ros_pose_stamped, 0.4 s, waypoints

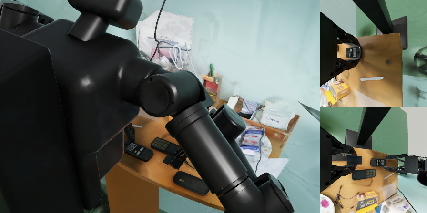R 203 -135 57, -5 50 -87, 100 5 -2, 37. L 209 63 16, 0 -44 -90, 100 -1 0, 49. Camera -557 -549 1035, 64 40 -65, 53 -85 0
right_pose: {position: {x: 0.2025, y: -0.1355, z: 0.0568}, orientation: {x: -0.667, y: -0.699, z: -0.169, w: 0.195}}
right_gripper: {position: 0.0366}
left_pose: {position: {x: 0.2088, y: 0.0630, z: 0.0163}, orientation: {x: 0.693, y: 0.684, z: -0.161, w: 0.159}}
left_gripper: {position: 0.0491}

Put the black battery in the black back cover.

right_pose: {position: {x: 0.1874, y: -0.1914, z: 0.0558}, orientation: {x: -0.667, y: -0.706, z: -0.164, w: 0.171}}
right_gripper: {position: 0.0238}
left_pose: {position: {x: 0.2085, y: 0.0629, z: 0.0163}, orientation: {x: 0.693, y: 0.684, z: -0.160, w: 0.160}}
left_gripper: {position: 0.0354}
